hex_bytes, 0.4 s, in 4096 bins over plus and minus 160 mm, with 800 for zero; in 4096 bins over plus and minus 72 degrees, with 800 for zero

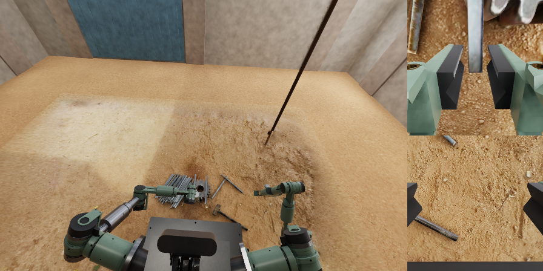R 441 1126 468, 0 96 28, 100 1 -5, 75. L -47 1325 492, 0 99 11, 100 0 -5, 20. Camera 1422, 2 74 67, 100 -3 0

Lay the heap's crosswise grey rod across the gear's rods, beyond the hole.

80080080080080080000080C7FE7B1800801803AA9
